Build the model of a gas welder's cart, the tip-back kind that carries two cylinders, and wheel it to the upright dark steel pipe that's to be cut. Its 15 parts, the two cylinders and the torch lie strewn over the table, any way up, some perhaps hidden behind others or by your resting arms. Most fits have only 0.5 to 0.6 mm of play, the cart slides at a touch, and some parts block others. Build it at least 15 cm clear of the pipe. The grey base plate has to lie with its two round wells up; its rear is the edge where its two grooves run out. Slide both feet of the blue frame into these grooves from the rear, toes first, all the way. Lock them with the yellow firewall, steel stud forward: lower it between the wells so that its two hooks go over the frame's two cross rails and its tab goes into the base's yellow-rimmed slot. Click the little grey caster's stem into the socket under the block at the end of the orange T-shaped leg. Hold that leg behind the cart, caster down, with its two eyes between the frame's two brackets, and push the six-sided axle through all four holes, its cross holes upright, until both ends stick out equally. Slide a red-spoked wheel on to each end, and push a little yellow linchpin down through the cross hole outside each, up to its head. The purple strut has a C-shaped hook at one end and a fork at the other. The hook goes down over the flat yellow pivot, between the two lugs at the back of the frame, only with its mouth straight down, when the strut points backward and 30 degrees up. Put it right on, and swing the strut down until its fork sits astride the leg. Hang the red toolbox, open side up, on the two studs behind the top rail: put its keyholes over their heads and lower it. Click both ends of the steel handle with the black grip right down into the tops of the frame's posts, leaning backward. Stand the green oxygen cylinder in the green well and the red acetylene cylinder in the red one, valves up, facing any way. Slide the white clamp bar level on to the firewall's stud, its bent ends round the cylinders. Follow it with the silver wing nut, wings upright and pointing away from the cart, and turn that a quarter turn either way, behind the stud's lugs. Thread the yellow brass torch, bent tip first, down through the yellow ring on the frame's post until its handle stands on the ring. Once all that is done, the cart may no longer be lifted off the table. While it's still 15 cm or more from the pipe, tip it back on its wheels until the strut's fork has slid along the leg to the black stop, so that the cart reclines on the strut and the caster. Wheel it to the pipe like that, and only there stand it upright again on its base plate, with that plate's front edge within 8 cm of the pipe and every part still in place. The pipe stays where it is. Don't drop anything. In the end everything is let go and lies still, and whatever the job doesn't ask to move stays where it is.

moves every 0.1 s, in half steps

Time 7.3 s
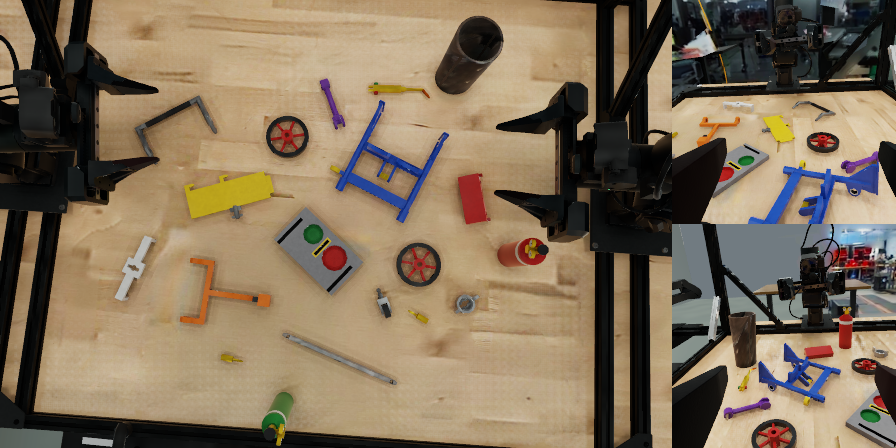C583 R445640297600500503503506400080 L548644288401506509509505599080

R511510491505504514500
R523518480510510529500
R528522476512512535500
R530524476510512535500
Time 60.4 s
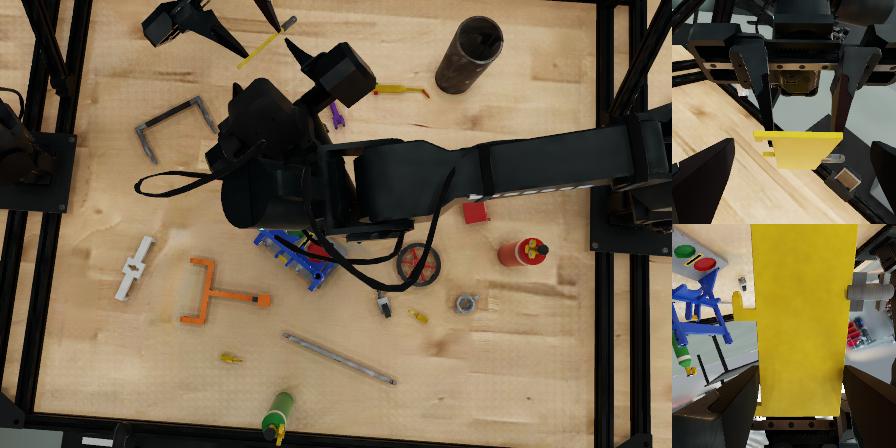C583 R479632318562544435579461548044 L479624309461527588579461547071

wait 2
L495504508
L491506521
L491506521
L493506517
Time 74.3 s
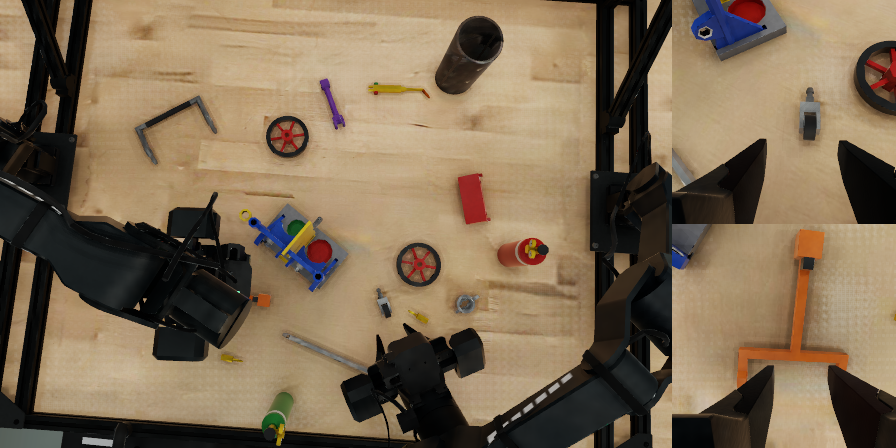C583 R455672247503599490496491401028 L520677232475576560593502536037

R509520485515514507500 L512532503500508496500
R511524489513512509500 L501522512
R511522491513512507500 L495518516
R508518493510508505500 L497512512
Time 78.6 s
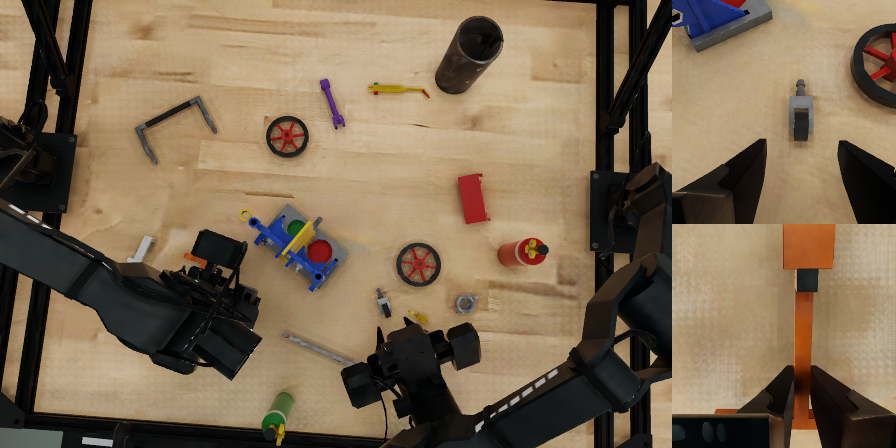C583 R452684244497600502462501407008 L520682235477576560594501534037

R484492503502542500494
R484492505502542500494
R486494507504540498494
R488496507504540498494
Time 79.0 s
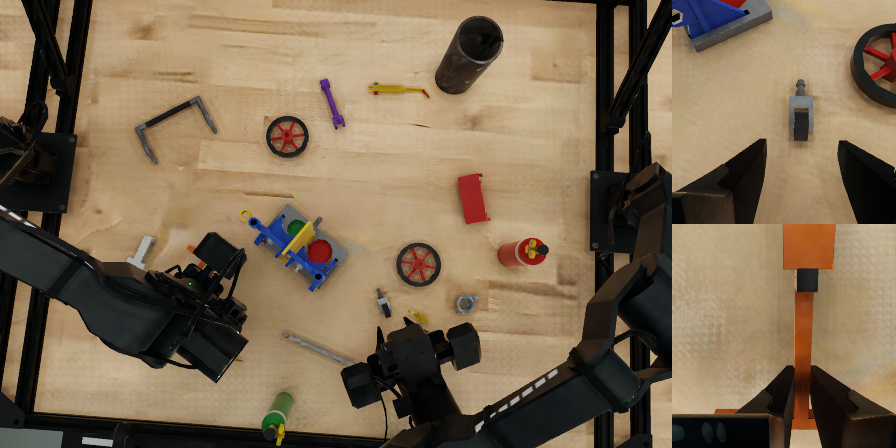C583 R449683245498600504438502422008 L520682235477576560594501534037

R488498507502542500494
R491498509502542500494
R493498513502540500494
R493498515502540500494
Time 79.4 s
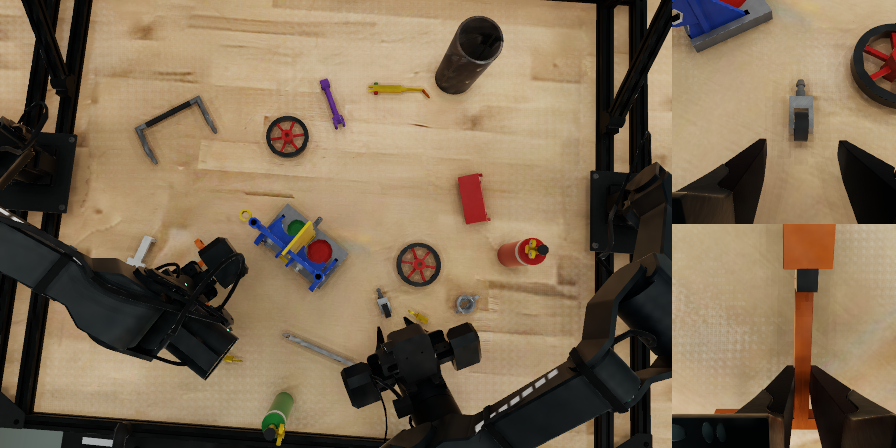C583 R447682246498600505420502440008 L520682235477576560594501534037

R495498516504540500494
R497500516504540500494
R501502518502542502494
R501502520502542502494
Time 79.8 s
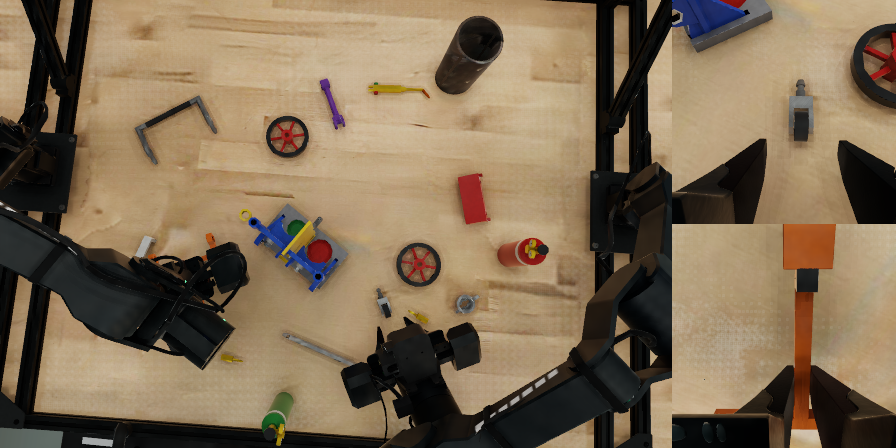C583 R446682250499600506405501469008 L520682235477576560594501534037

R504502524502540502494
R504502524502540500494
R506502526500542500494
R506502528500542500494
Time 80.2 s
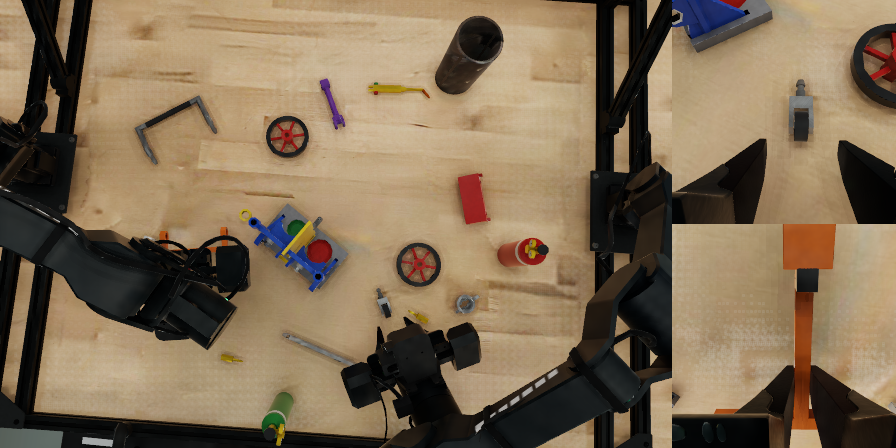C583 R447683255500600506400500497008 L520682235477576560594501534037

R510500529500540500493
R510500529500540500493
R512504529500538498493
R510508525500532498493
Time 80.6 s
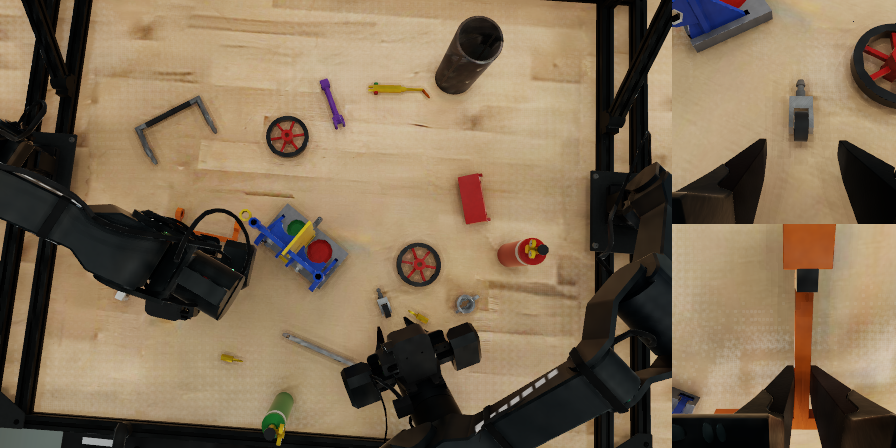C583 R448683260501600505402500521008 L520682235477576560594501534037

R509506519500524498494
R505510510500512498494
R502512502
R500512498
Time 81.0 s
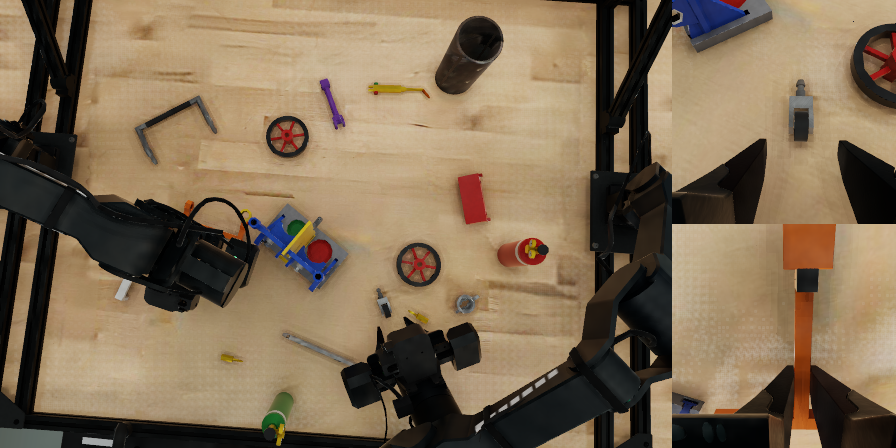C583 R449685262502600504405501531008 L520682235477576560594501534037

R500510500
R498510500
R500510500
R500510500
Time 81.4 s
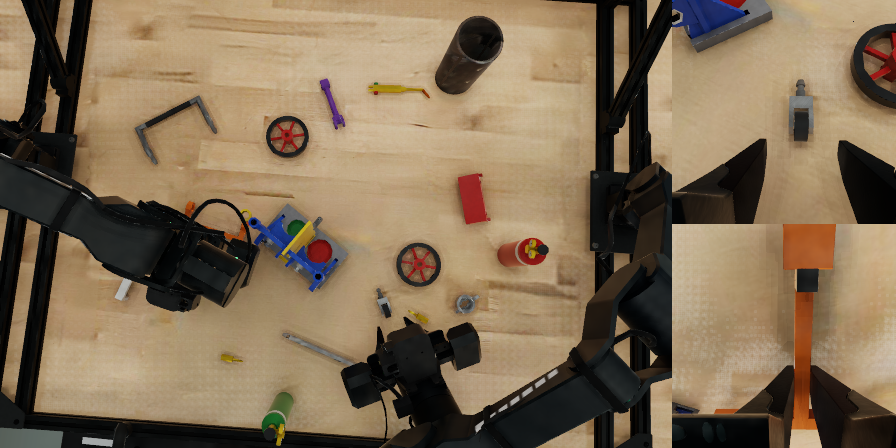C583 R449687262502600504405501531008 L520682235477576560594501534037

R500508500
hold
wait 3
R502502498
R502508500
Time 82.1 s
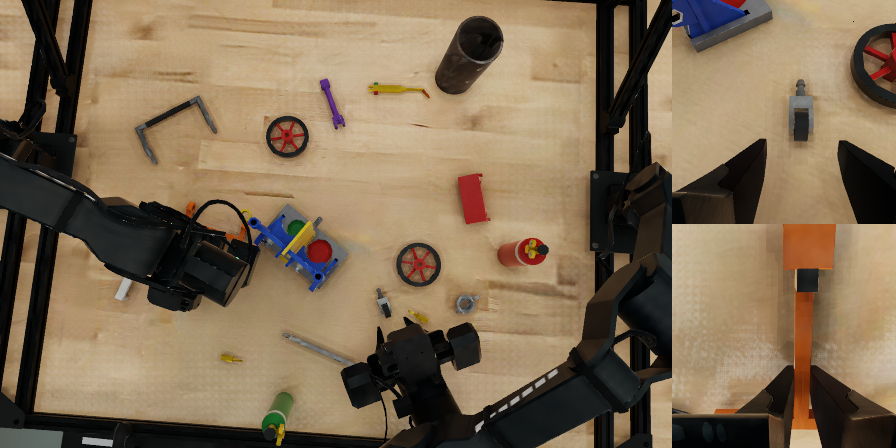C583 R449688262502600504405501531008 L520682235477576560594501534037

R502510500
R500510500
R500508498
R500504500
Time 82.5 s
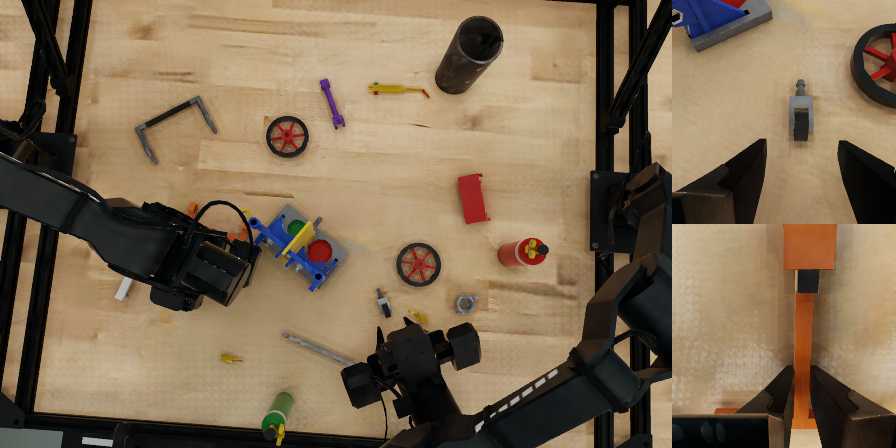C583 R449690262502600504405501531008 L520682235477576560594501534037

hold
R500500500
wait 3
R500500500500500500521
R500500500500500500521
R500500500500500500516
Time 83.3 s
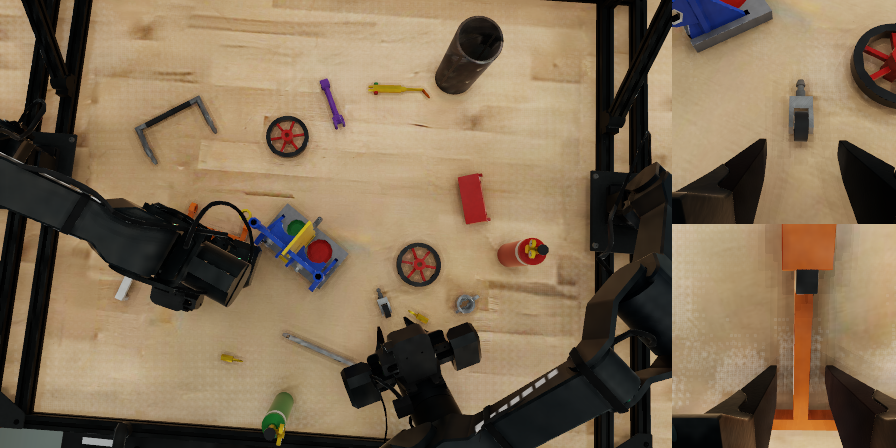C583 R449690262502600504405501531026 L520682235477576560594501534037

hold
hold
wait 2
R500482500
R498464500
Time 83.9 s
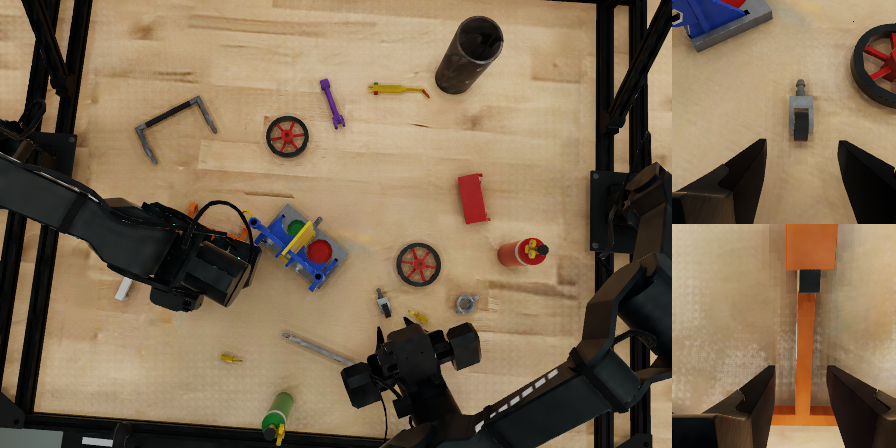C583 R449689262503600504405501531027 L520682235477576560594501534037

R493450482504498494511
R482450469507494491511
R477466453509486483506
R473482452510478477500
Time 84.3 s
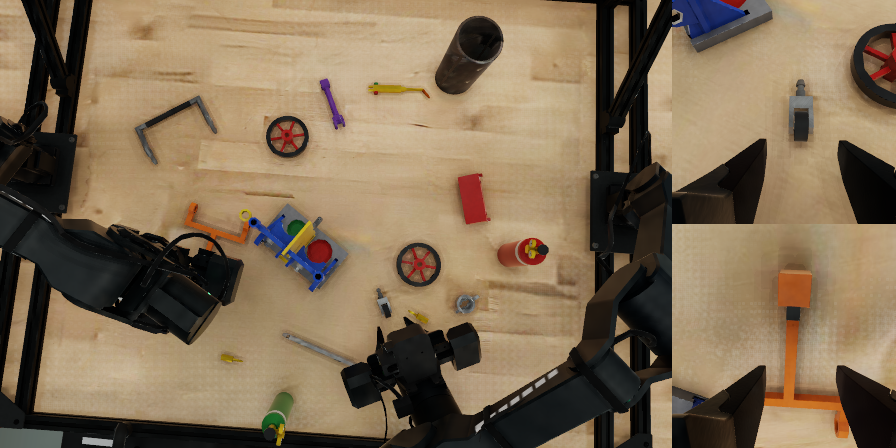C583 R445681256509599510404507525037 L520682235477576560594501534037

R477490455510474475500
R483492463508472477500
R490494473509470479500
R494494476507470480500
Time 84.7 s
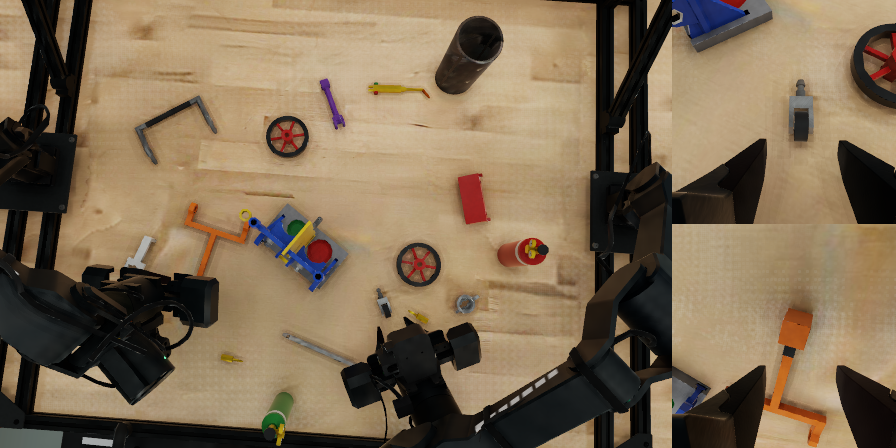C583 R442679249522595521403521508037 L520682235477576560594501534037

R497496480505470480500
R499496482505470480500
R501496486505470480500
R501498490505468480500
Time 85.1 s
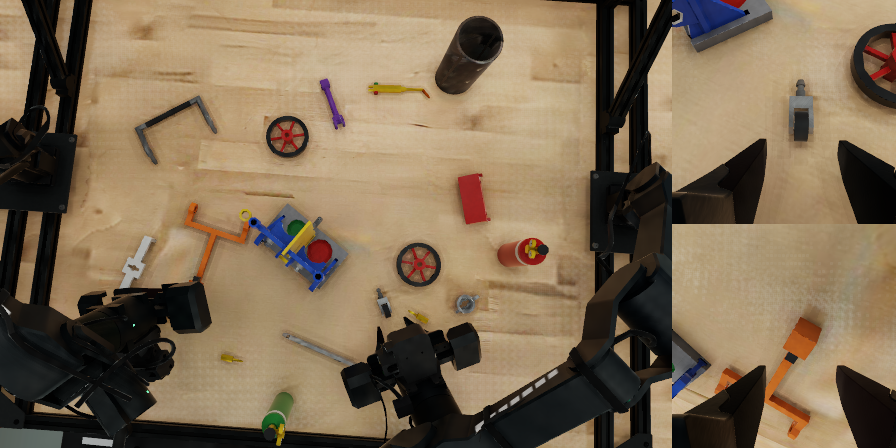C583 R442679245531590530407535489037 L520682235477576560594501534037

R502498494488440475500
R502498498470412466500
R502498500459398463500
R500500500459400463500
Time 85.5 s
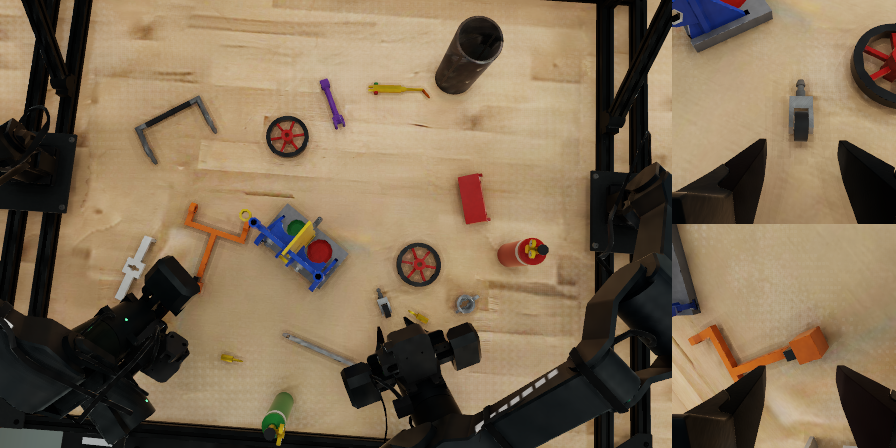C583 R443679245532588534440547435037 L520682235477576560594501534037

R502500500461400463500
R500500500461400463500
R500500500459398463500
R500500500459400463500
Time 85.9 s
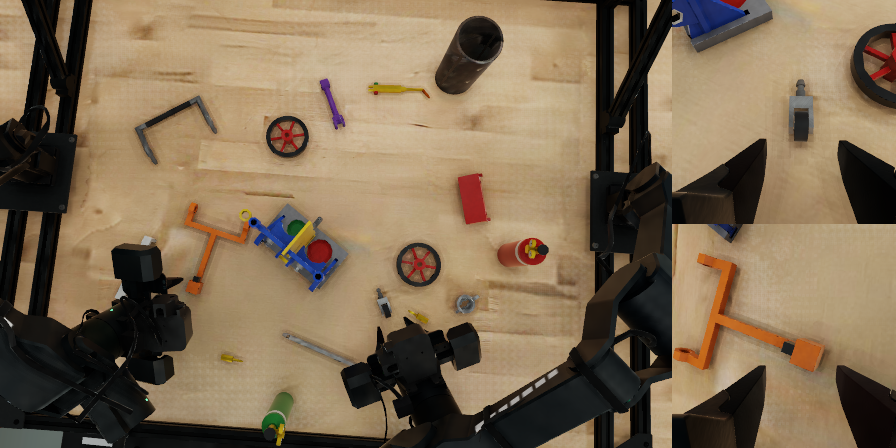C583 R443678246533588534511532406037 L520682235477576560594501534037

R502500498478426469500
R504498494496452476500
R504498494507466480500
R502500496509468479500
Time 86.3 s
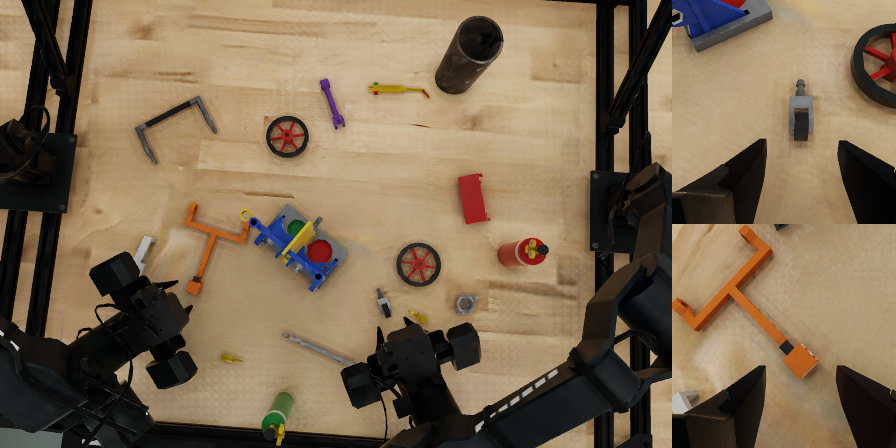C583 R444678245535583544549524416037 L520682235477576560594501534037

R502502496509466479500
R500500496507466480500
R498500494507466480500
R496500494507464480500
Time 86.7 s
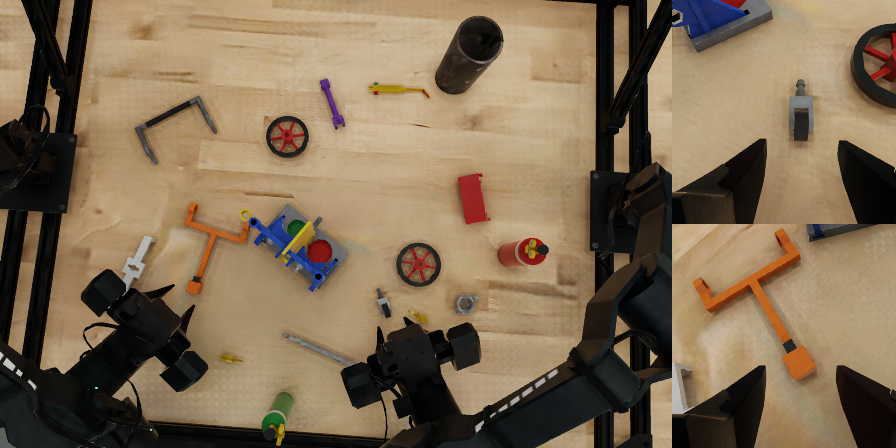C583 R443678245535574557570519432037 L520682235477576560594501534037

R494500494505464480500
R494500494503464480500
R496504494501464480500
R500506494501466482500
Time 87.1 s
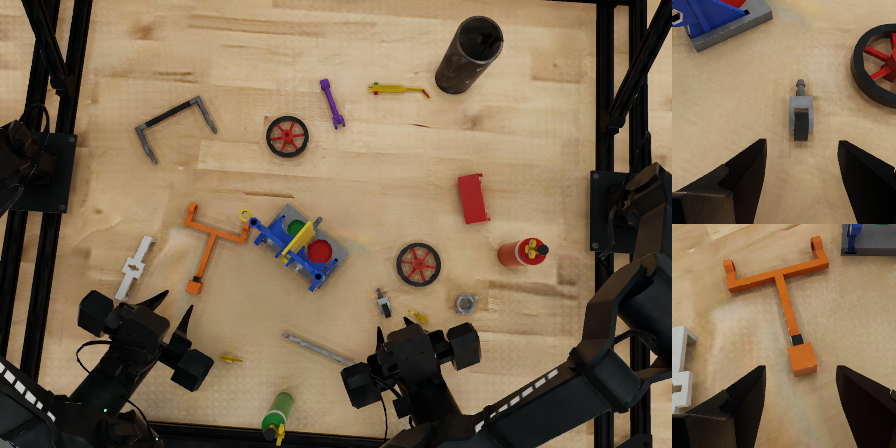C583 R442678244531569566585511449037 L520682235477576560594501534037

R504506496497472486500
R506506498497478490500
R508508497495480490500
R506508498497482492500
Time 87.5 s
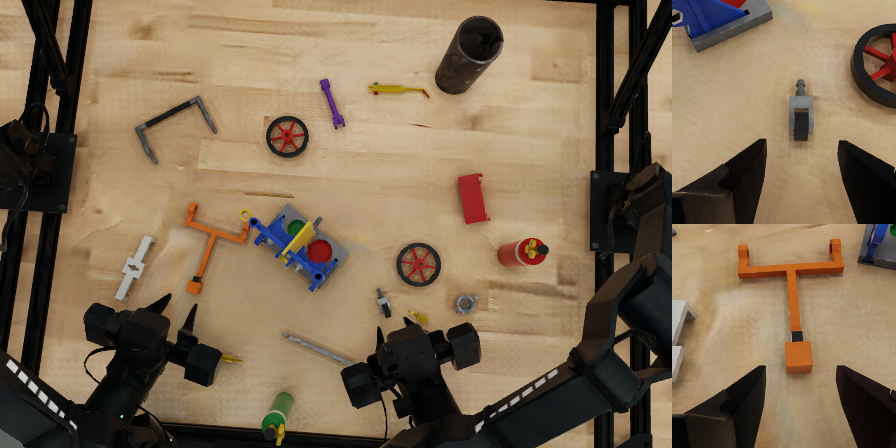C583 R443680243524567570594501466037 L520682235477576560594501534037

R502502500498490494500
R500500500
hold
hold
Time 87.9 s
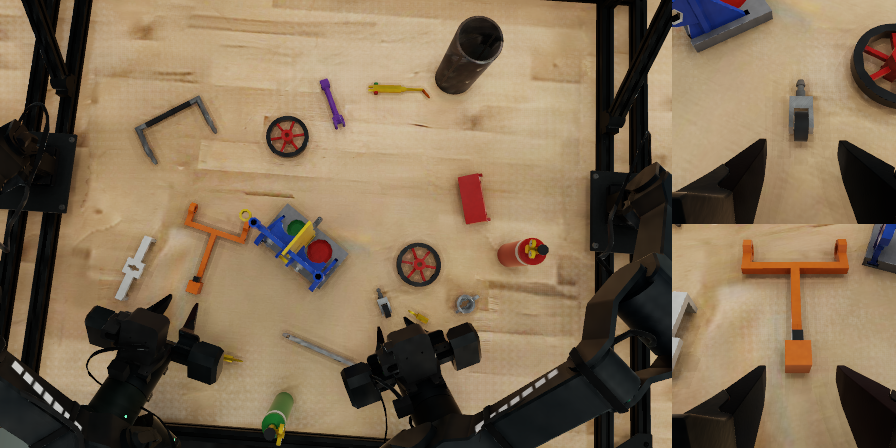C583 R443681243523567571595500469037 L520682235477576560594501534037

hold
R505510512
R507520522
R507520520
R505514514
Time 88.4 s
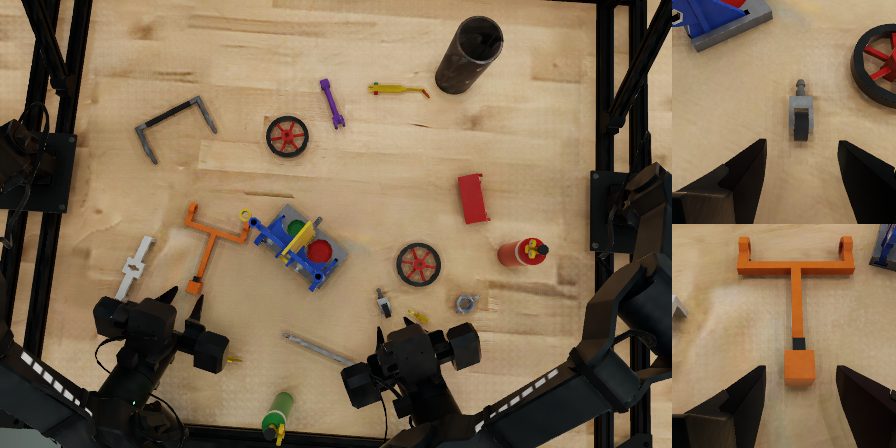C583 R444684246523567570595500469037 L520682235477576560594501534037

R505512512
R505512512
R505508510
R502504506
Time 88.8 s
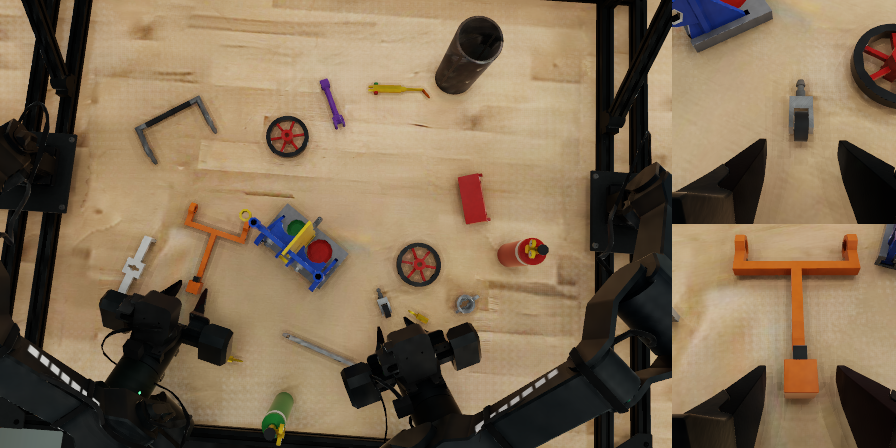C583 R445686249523567570595500469037 L520682235477576560594501534037

R500504504
R500506506
R502506506
R503506508
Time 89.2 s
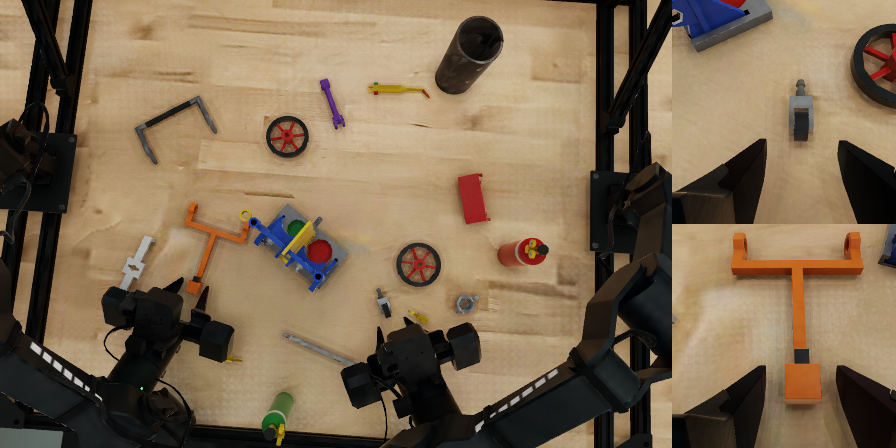C583 R445687250523567570595500469037 L520682235477576560594501534037

R502506506
R500502504502500502463
R500500500500500502463
R500500498500500500476
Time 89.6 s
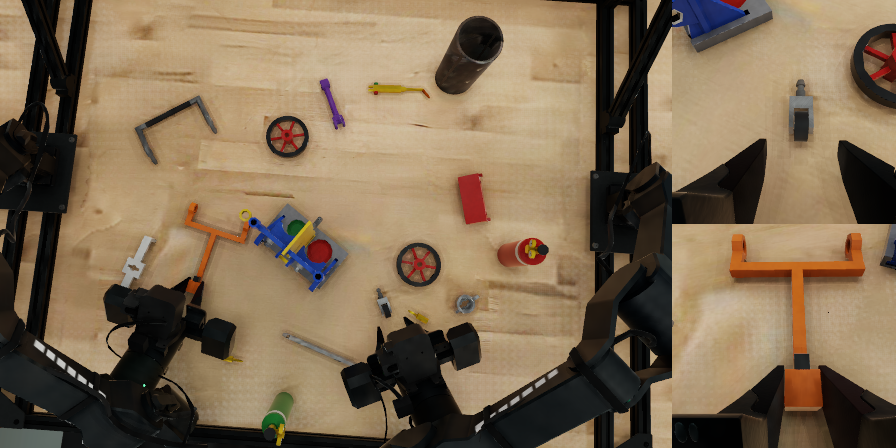C583 R445687250523567571595500469018 L520682235477576560594501534037

R500500500500500500484
R500500498500500500483
R500500500500500500483
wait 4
L499512510
L493520518
L494522522502500498500
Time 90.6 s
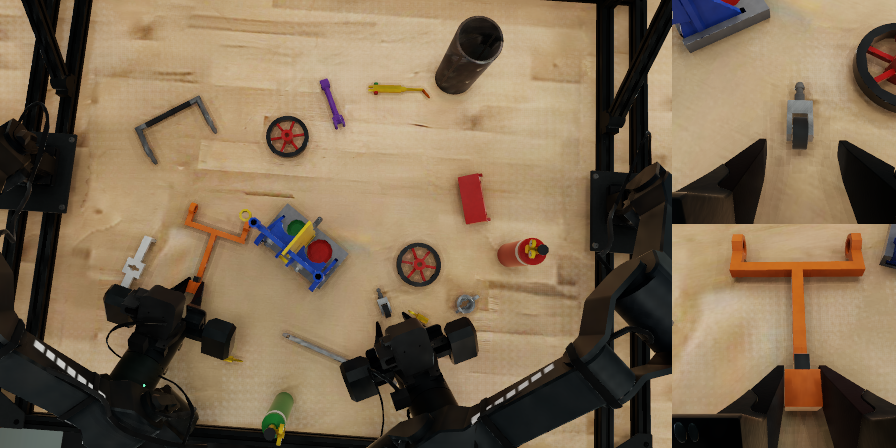C583 R445687250523567571595500469018 L520684236478576560594501534037

L495518516
L497512512
L497510510
L497510508
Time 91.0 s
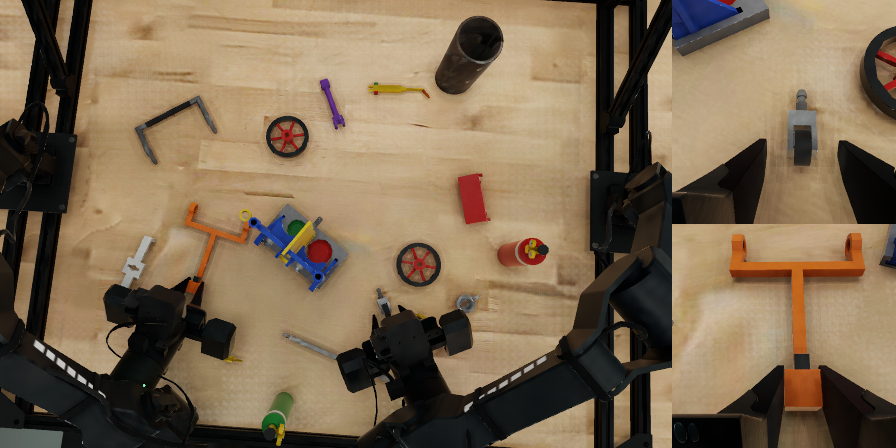C583 R445687250523567571595500469018 L519686239478576561594500534037

L499510510
L499510508
L499510508
L497506508502500500500
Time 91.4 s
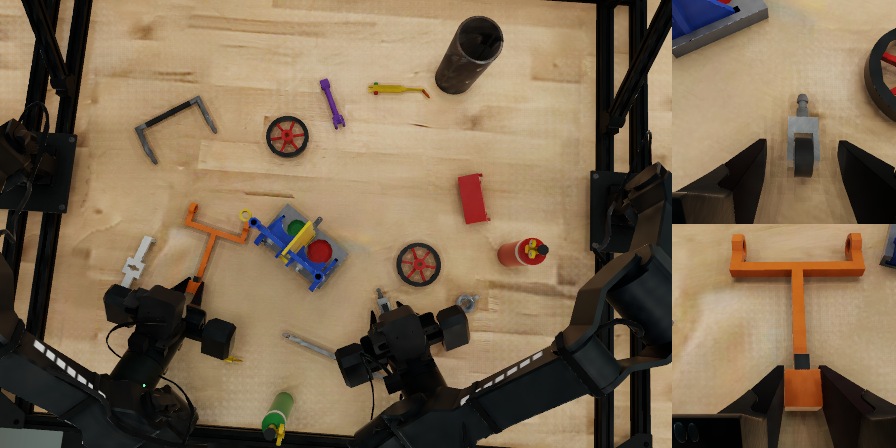C583 R445687250523567571595500469018 L518688240478576561594500534037

L499506508
L500506504502500500463
L500504502500500500463
L502502502500500500477
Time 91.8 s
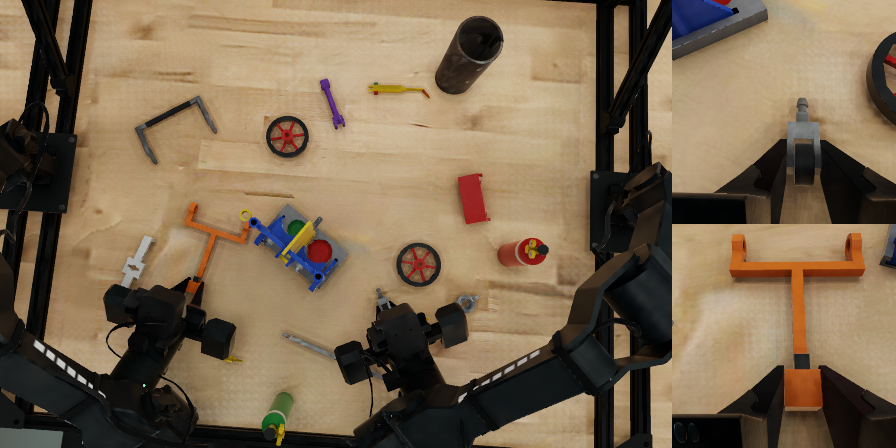C583 R445687250523567571595500469018 L518689241477576561594500535016

L500502502500502500486
L500502502502502500486
L500500500500500500486
hold
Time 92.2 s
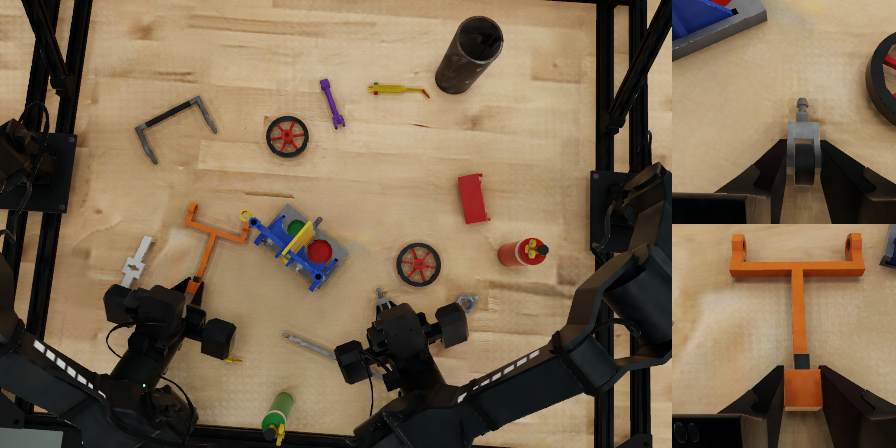C583 R445687250523567571595500469018 L518689241478576561594500534016

hold
hold
hold
R500478500 L496480500502500502490
R498458500 L492460501502498504490
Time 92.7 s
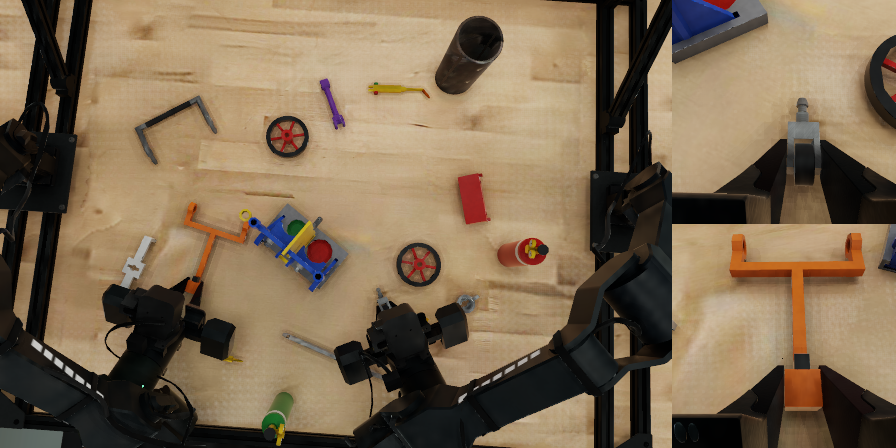C583 R445685250523567571595500469018 L518687241477575562594500534016

R491432493495504488490 L466440496503490518490
R483418487493510478490 L439430494504484532490
R481424483488514471490 L427426491507482538490
R483438485486516467490 L425424489507482538490
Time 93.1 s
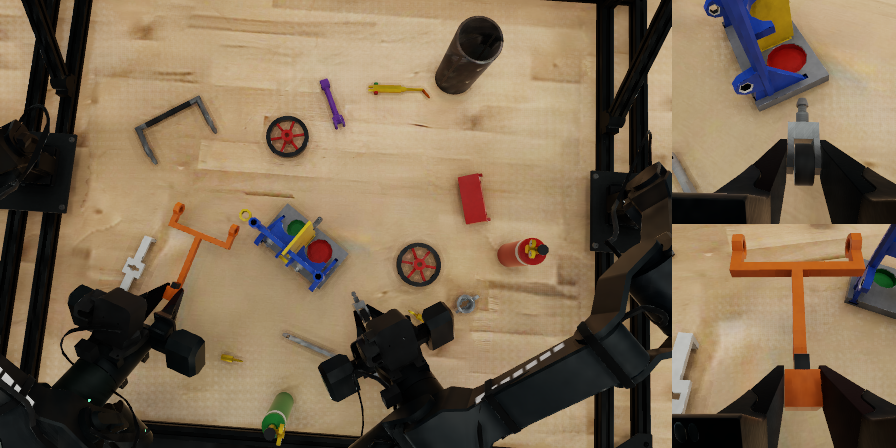C583 R442670248538566565591485462018 L507674240457567561588516544016

R489454489486516469490 L433432492508484534490
R495464490486514475490 L443438494508486530490
R497470492487512479490 L453446493508490524490
R499472492489512481490 L453446493506490524490
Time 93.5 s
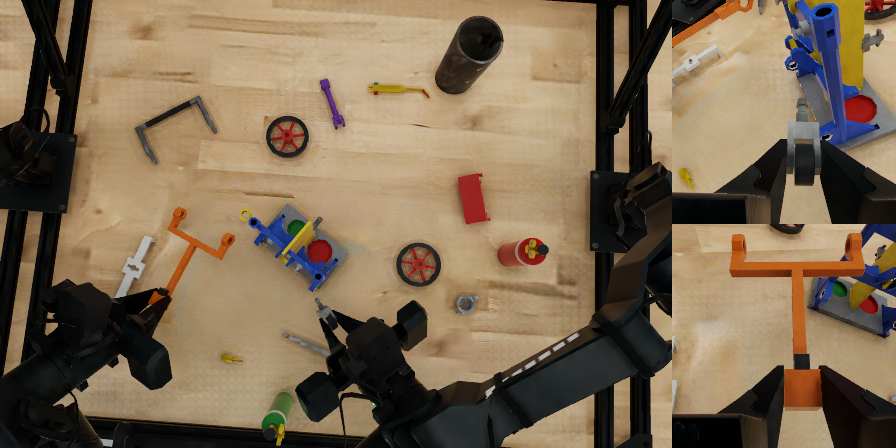C583 R441663246555564554583465456018 L495663238440554559579530554016

R502472494489512479490 L449440491506490526490
R504472494487512479490 L449440491508490526490
R504484498493506486490 L470462496505494516490
R506482496493506488490 L470462496505494516490
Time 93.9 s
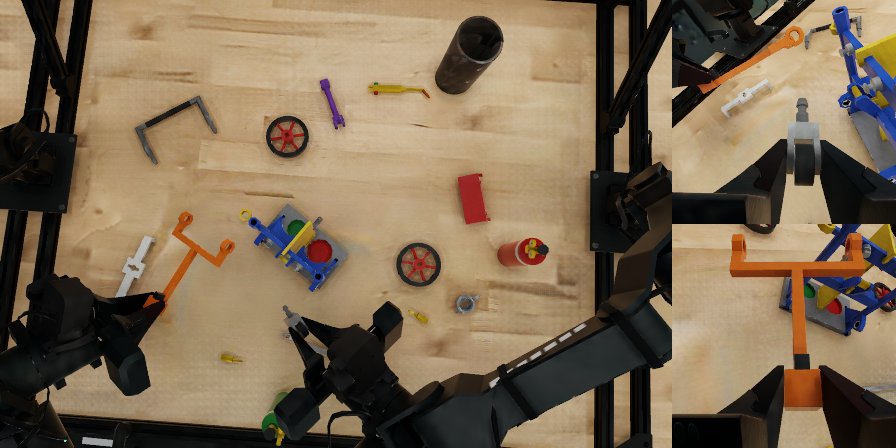C583 R442659245566560545575453454018 L487654237429542556570539560016

R508474495491510485490 L459454493505492520490
R512470495487512479490 L449440491506492524490
R508480497491508487490 L468458494505494516490
R512478501493508484490 L468458494505494516490
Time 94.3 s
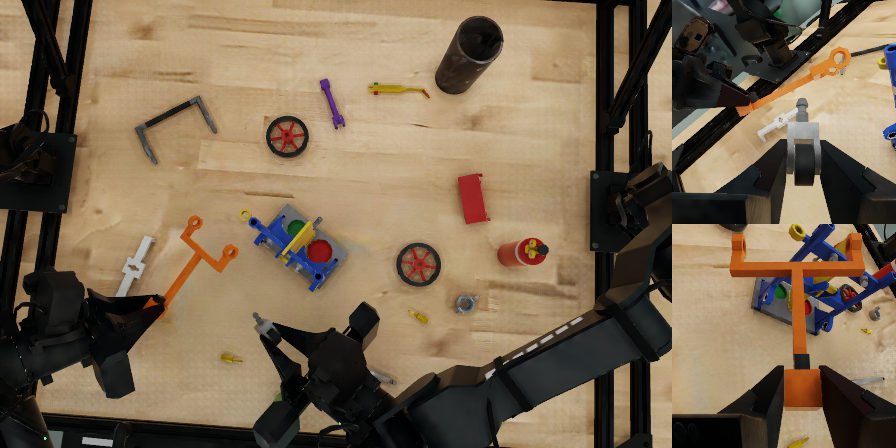C583 R443654244575555537566442452018 L478645235422531554562545565016

R518468503493510480490 L459450491505492522490
R522462501490512477490 L451440489508490526490
R530448504488514473490 L449438491508490528490
R539434511488514469490 L449434493508488530490
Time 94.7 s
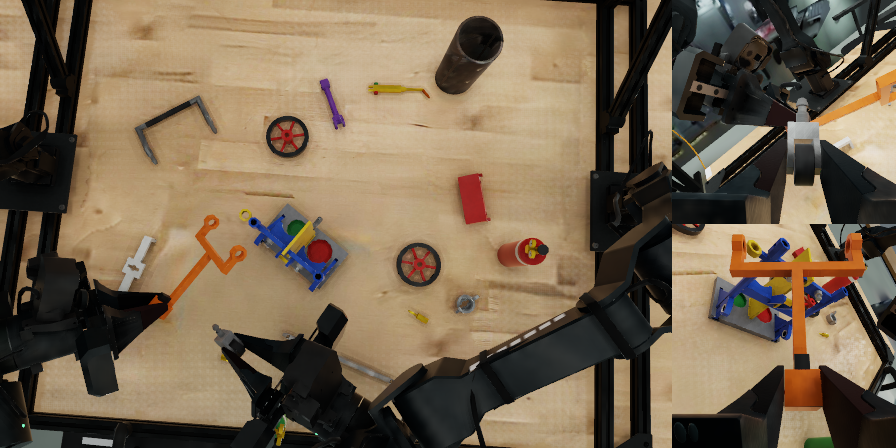C583 R447648244584546527554431451018 L470636233415517550551550570016

R539426509486514467490 L460450505505492520490
R532434506484514471490 L471472516503498508490
R520456501489512481490 L483488517
R514462499491510483490 L492494507
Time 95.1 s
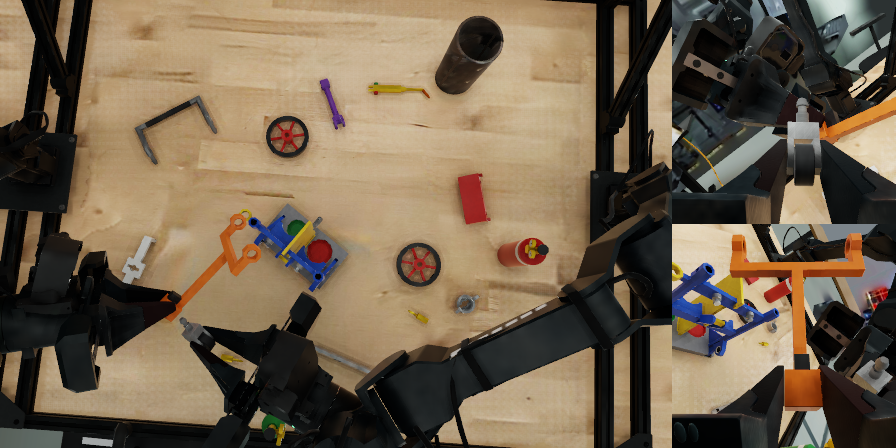C583 R455635245594530514533418454018 L463629236412508548544552573016

R510464497491510483490
R510464497489510485490
R508472497491508489490
R504484498495504492490
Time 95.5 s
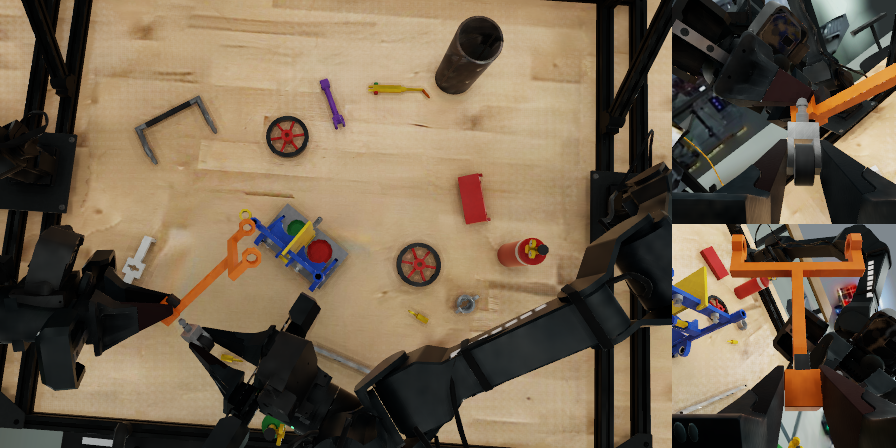C583 R456628244598521506521412458018 L463629236412508547544552573016

R504488500498504494490
R504486502498504494490
R504486502497502492490
R502488500498502494490
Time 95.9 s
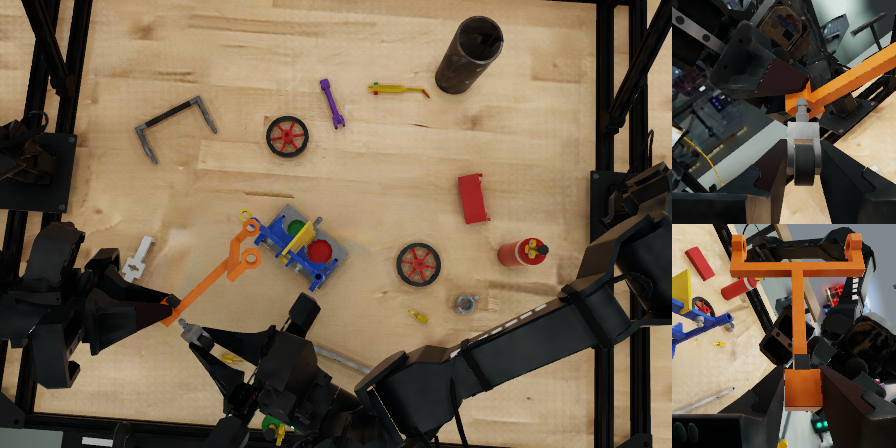C583 R457626244599517503516410459018 L463629236412508547544552573016

R504488500498502494490
R504488502498502494490
R504490502
R502492500498502496490
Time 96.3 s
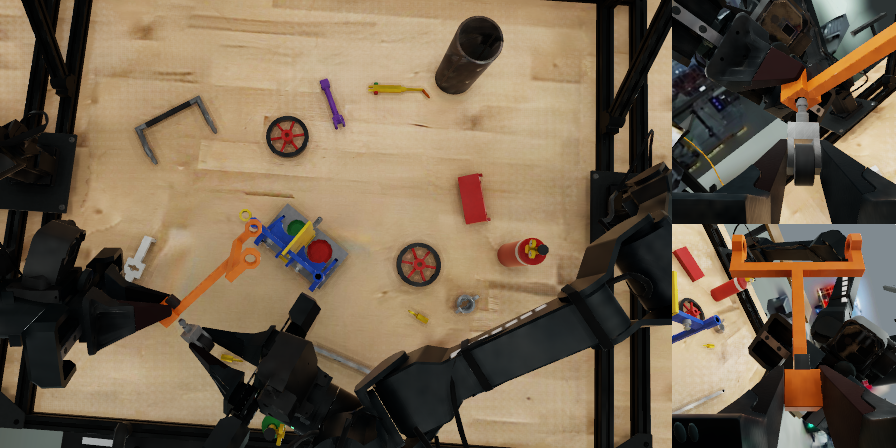C583 R458624244599514502513409460018 L463629235412508547544552573016

R502494500
hold
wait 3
L498502500
L496500500
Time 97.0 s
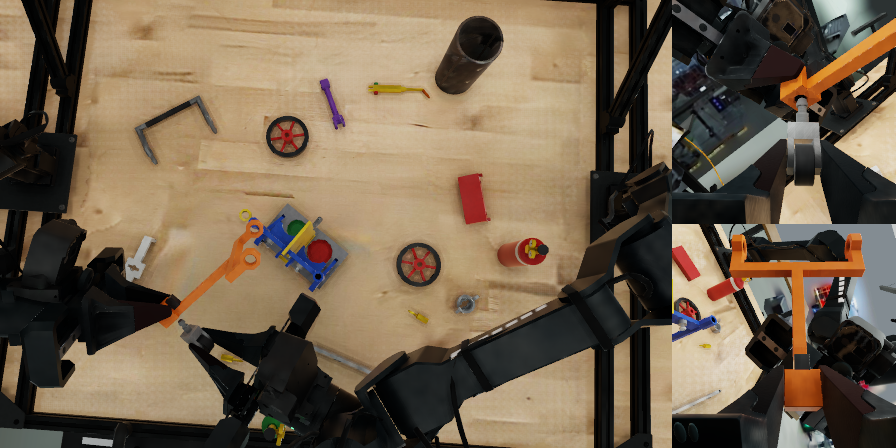C583 R458624244599513501512409460018 L463629235412508547544552573016

L494500502
L494500504
L494498504
L494500504506502494490
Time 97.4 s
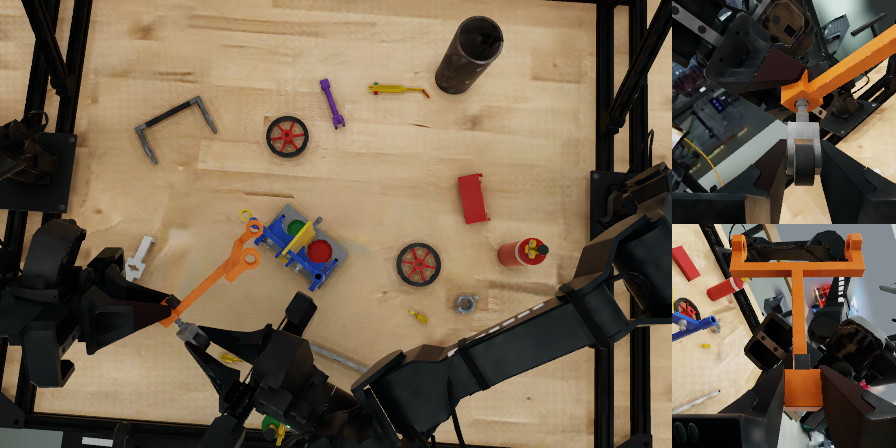C583 R458623244599513501512409460018 L462629236412508547544552573016

L495498508509504491490
L495498508507504491490
L494498506492496507490
L494498504481490519490
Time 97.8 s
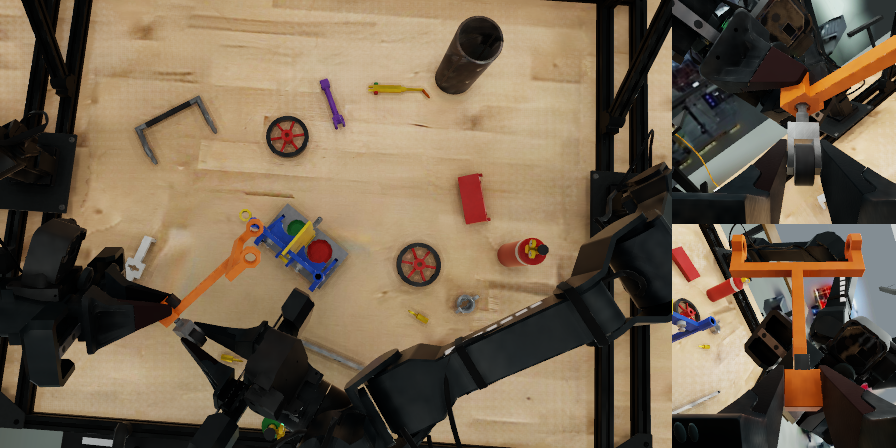C583 R458623245599512501512409460018 L461628237413510548547548574016

L494498500474486526490
L494496498474484526490
L500496502494498506490
L502496504517510485490
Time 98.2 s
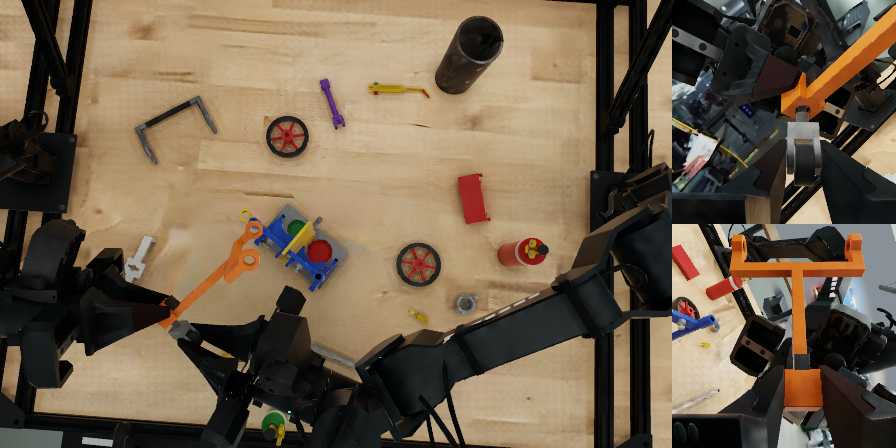C583 R458623244599512501512409460018 L460628237409505541535563570016

L502496506526516474490
L503500508524516474490
L498500506521512481490
L496498506515510485490
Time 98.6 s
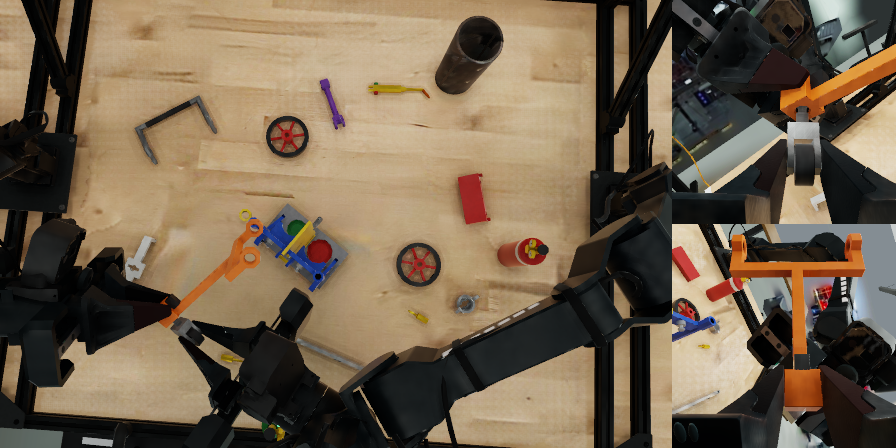C583 R458623244599512501512409460018 L460628237415511551550543575016

L492496507498498502490
L500500500500500500490
L500500500500500500490
L498494502
